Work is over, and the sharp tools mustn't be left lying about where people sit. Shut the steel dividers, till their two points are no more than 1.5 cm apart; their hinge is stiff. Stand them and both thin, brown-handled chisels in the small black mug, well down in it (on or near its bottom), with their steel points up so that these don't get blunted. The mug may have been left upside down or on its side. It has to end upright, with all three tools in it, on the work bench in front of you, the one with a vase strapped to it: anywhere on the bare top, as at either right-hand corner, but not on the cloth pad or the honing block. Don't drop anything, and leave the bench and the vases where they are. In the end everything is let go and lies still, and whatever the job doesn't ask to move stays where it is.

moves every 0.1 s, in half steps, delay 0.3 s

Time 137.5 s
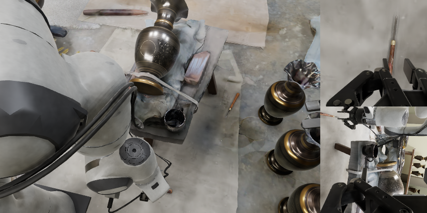C559 R575609306410542508458409501086e565528222 L490712291507600500515499599030e461545286

L505544507500508502500
L505540505500508500500
L505538507500508500500
L503532506500506500500
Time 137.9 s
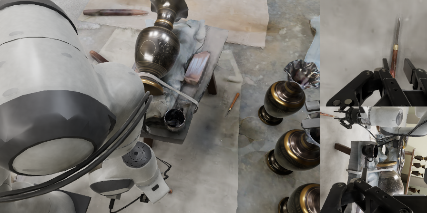C559 R575609306410542508458409501086e565528222 L490717291506600499516500599030e467550288

L501530506500506502500
L503528506
L503524506
L503522506
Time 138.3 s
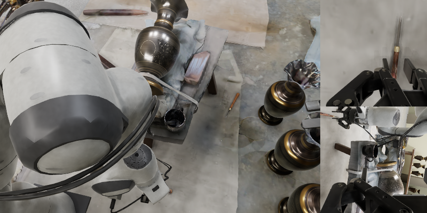C559 R575609306410542508458409501086e565528222 L490720291506600499517500599030e469553288

L501518506
L501518504
L501516504
L501516504
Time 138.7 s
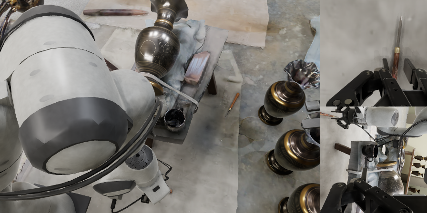C559 R575609306410542508458409501086e565528222 L490721291506600499517500599030e470554289

L501514504
L501510504
L500506502
hold
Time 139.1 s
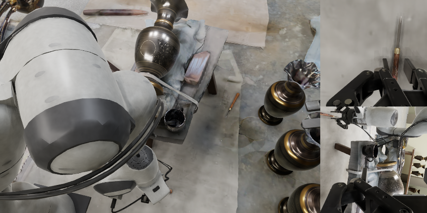C559 R575609306410542508458409501086e565528222 L490722292506600499519500598030e471555289

hold
hold
hold
hold
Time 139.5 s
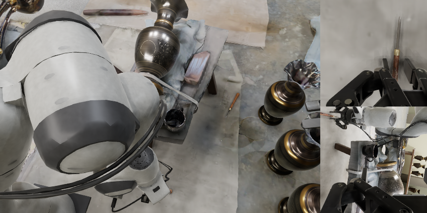C559 R575609306410542508458409501086e565528222 L490723292505600499520500598030e472556289

hold
hold
hold
hold
hold
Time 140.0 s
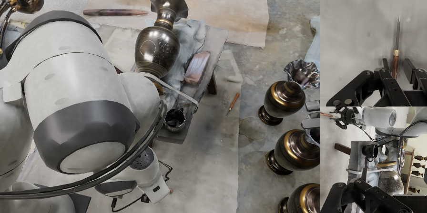C559 R575609306410542508458409501086e565528222 L490723292505600499520500598030e472557289

L500496500500500500470
L500496500500500500470
L500496500500500500473
L500496500500500500483
L500496498500500500491
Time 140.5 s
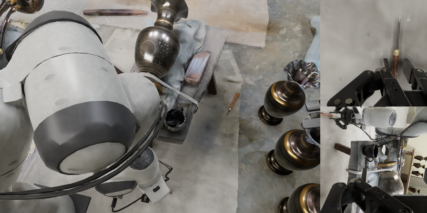C559 R575609306410542508458409501086e565528222 L490723292505600499520500598017e472556289

L500496498500500500491
L498498498500500500491
hold
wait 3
L500492500
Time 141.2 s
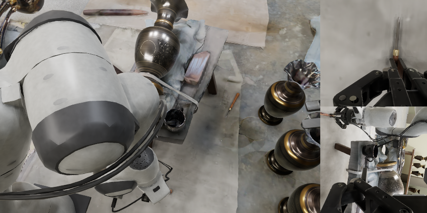C559 R575609306410542508458409501086e565528222 L490723292505600499520500598009e472556289

L502484500
L502466500
L500450500
L503426495
L507404493498502500491
L516382487498504498491
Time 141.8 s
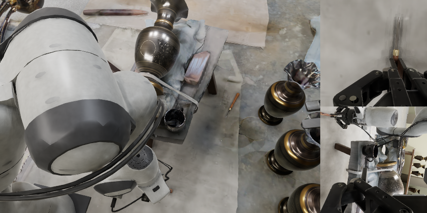C559 R575609306410542508458409501086e565528222 L491720292506600500520499598009e469552288

L522368488498506498491
L528360489502512498491
L533360494508514497491
L535370500516522497491e367434362
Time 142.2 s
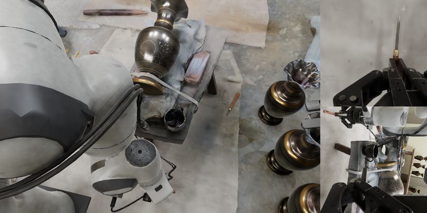C559 R575609306410542508458409501086e565528222 L495705288508600497524501597009e453540283

L538376497522530496491e383452330
L544384494530538497491e396470324
L546392496536542497491
L547402502538540497491
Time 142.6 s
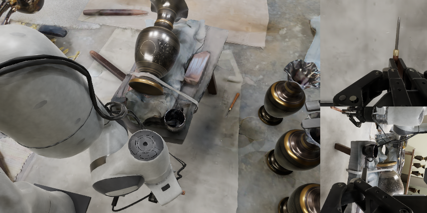C559 R575609306410542508458409501086e565528222 L501690286510599499531498595009e437532274

L550410505538540497491
L554416504540540497491
L557420502540540497491
L557424502542538498491
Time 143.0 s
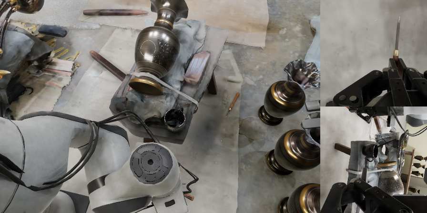C559 R575609306410542508458409501086e565528222 L507676284514598513550481585009e425529253

L556428506545536500491
L555432512547534500491
L552436517549532499491
L552438519549530499491
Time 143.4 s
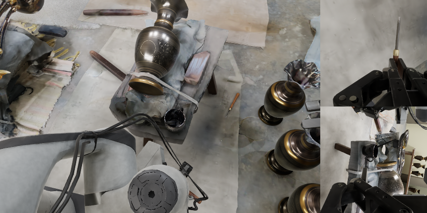C559 R575609306410542508458409501086e565528222 L513666284520594529565465568009e417532239

L554438518548530497491
L556436516548530497491
L557436514548532497491
L557436514548532497491
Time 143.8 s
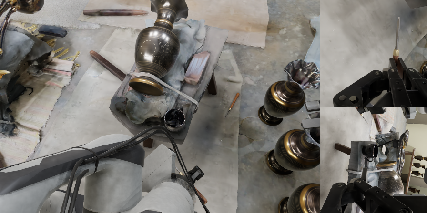C559 R575609306410542508458409501086e565528222 L518658286527584547576451544009e413538226

L555436514549532499491
L550436519551530503491
L546438520552528507491
L542438521554526508491
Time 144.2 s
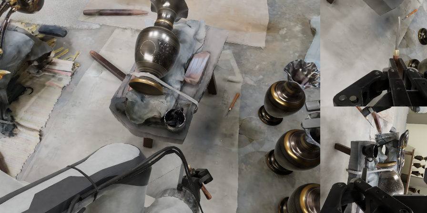C559 R575609306410542508458409501086e565528222 L523651289534572561580444521009e409547214

L540438521555526510491
L539438521555524512491e504580434
L537440522555522512491
L535442522554520515491
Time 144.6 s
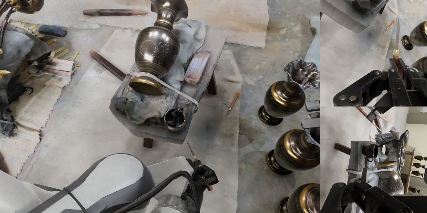C559 R575609306410542508458409501086e565528222 L524644293538559572584446501009e407555205

L532444521554518517491
L526446522552514519491
L520448521553512521491
L512452520551504525491
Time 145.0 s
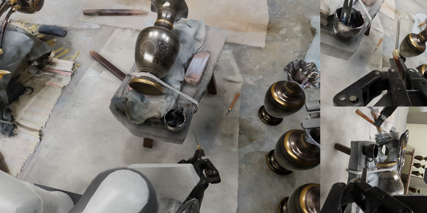C559 R575609306410542508458409501086e565528222 L525636298540542581587454481009e406567197

L504454522550498527491
L500456520548494530491
L501458518547492532491
L501460518547490534491e526530487
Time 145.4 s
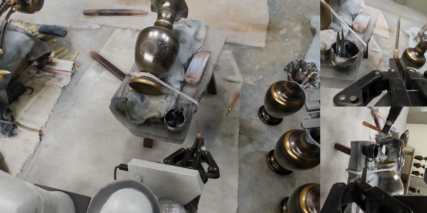C559 R575609306410542508458409501086e565528222 L522629304536524590592473471009e405578191

L501462518547488534491e530528488
L502470524540486531491
L505476528536484530491
L508484533529484525491
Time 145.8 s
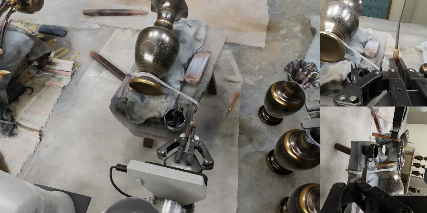C559 R575609306410542508458409501086e565528222 L517622310525507596597493475009e406585189

L512490532522484520491
L517496527515486516492
L522500520510488512491
L527504511506492509491
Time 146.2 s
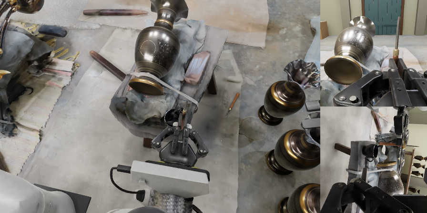C559 R575609306410542508458409501086e565528222 L513619316516496599599505485009e410588188

L530508507503494508491
L531508502501496508491
L531510500501498508492
L531510500499498506492
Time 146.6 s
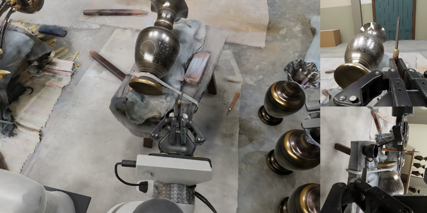C559 R575609306410542508458409501086e565528222 L511618321508492599599508493009e417590187

L531512500499498506492e538478509
L530512499499498504492
L533514494
L535514490
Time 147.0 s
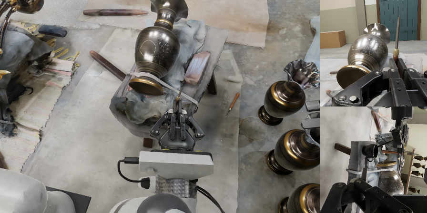C559 R575609306410542508458409501086e565528222 L510618324504491600600509497009e420590187

L536514487497502505492
L536514485497504505492
L534516486497504505492
L528514489497504505492
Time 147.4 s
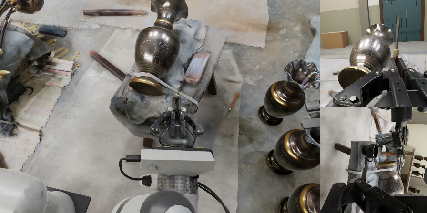C559 R575609306410542508458409501086e565528222 L509618325502491600600509499009e422590187

L519512494
L508508499
L502506500
hold
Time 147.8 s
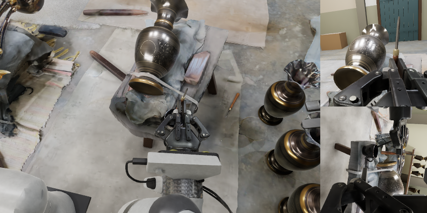C559 R575609306410542508458409501086e565528222 L514619323505491599599512496009e423589188

hold
hold
L498496500
L498496500
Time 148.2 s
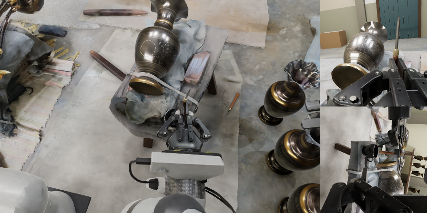C559 R575609306410542508458409501086e565528222 L514620323504493600599512497009e424587188

L498496500
L498496500
L498496500
L498496500
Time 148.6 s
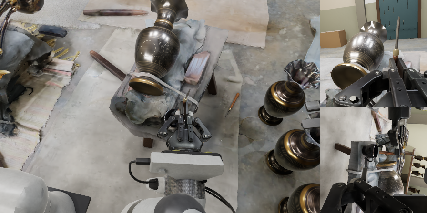C559 R575609306410542508458409501086e565528222 L514620323504493600599512497009e424587188

L498504498
L500512498
L505528495
L509544492
L511556492
L513556494502498500492
L512548498
L510540500
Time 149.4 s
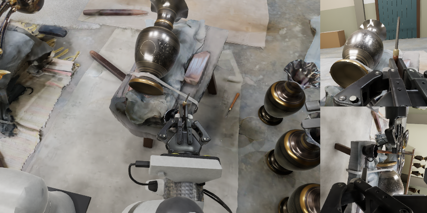C559 R575609306410542508458409501086e565528222 L514625322506492600599512495009e425588188

L509534502
L509530502
L507522503
L507520503
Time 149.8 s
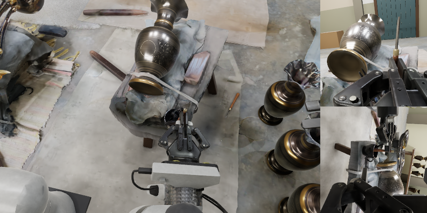C559 R575609306410542508458409501086e565528222 L515631321506492599599513495009e427589188

L505520503
L505522503
L505520503
L505518503
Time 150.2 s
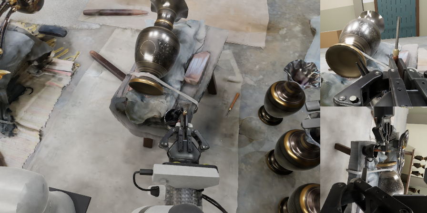C559 R575609306410542508458409501086e565528222 L515634322506492599599513495009e429590188

L505514503
L505510503
L505508503
L507508503
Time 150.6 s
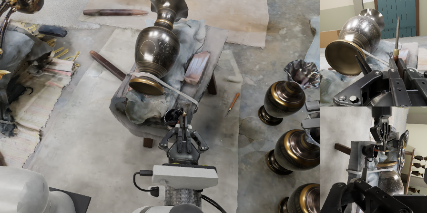C559 R575609306410542508458409501086e565528222 L515636322506492599599513495009e430591188

L507506503
L504502501
hold
hold
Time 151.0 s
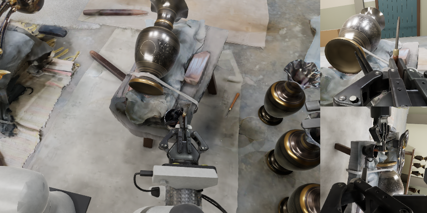C559 R575609306410542508458409501086e565528222 L515637322504491600599511496009e430592188

hold
hold
hold
hold
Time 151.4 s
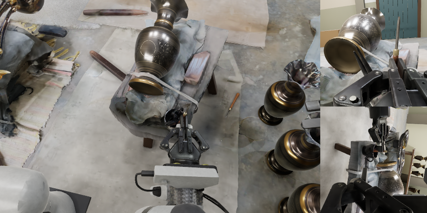C559 R575609306410542508458409501086e565528222 L516637322504491599599511497009e431594188

hold
hold
L500500498500500500514
L500500498500500500511
